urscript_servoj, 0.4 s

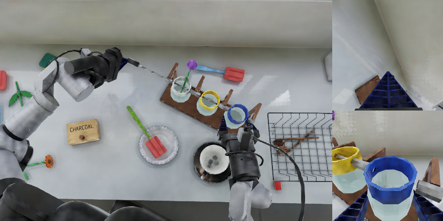R joints -10 -21 14 -95 127 -19 54, 511 -118 112, 85 46 -25, 48 -88 1, 76. L joints -17 52 -6 -102 45 55 -18, 517 331 154, 70 -8 -70, 71 -1 71, 0. Camera 196 3 1002, 24 12 -96, 45 -89 0
servoj([-0.1731, -0.3581, 0.2456, -1.6498, 2.2105, -0.3367, 0.9436]) # right
rq_move(68) # right
servoj([-0.2984, 0.9112, -0.1030, -1.7843, 0.7825, 0.9598, -0.3163]) # left
rq_move(255) # left

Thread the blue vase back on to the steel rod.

servoj([-0.1788, -0.3811, 0.2687, -1.6495, 2.2336, -0.3159, 0.9909]) # right
rq_move(168) # right
servoj([-0.3438, 0.8306, -0.1635, -1.8691, 0.6432, 1.0444, -0.4288]) # left
